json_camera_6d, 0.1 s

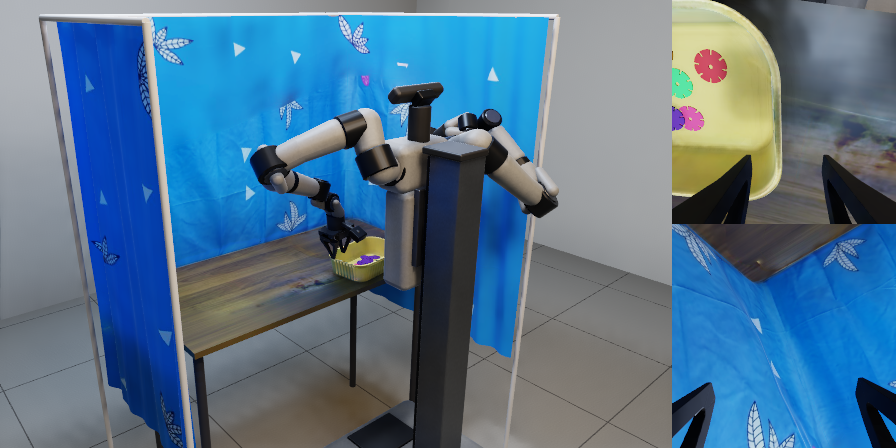R 282 -233 1916, -48 38 79, -88 -21 -43, 89. L 6 90 1874, 6 90 43, -67 36 -65, 45. Camera 824, 0 -94 -34
{"right": {"position": [0.282, -0.233, 1.916], "rotation": [0.002, 0.902, -0.431, -0.877, -0.206, -0.435], "gripper": 0.089}, "left": {"position": [0.006, 0.090, 1.874], "rotation": [0.737, 0.249, -0.628, -0.673, 0.356, -0.649], "gripper": 0.045}}

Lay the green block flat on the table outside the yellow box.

{"right": {"position": [0.282, -0.233, 1.916], "rotation": [0.002, 0.902, -0.431, -0.877, -0.206, -0.435], "gripper": 0.089}, "left": {"position": [0.010, 0.090, 1.871], "rotation": [0.740, 0.234, -0.631, -0.668, 0.364, -0.649], "gripper": 0.046}}
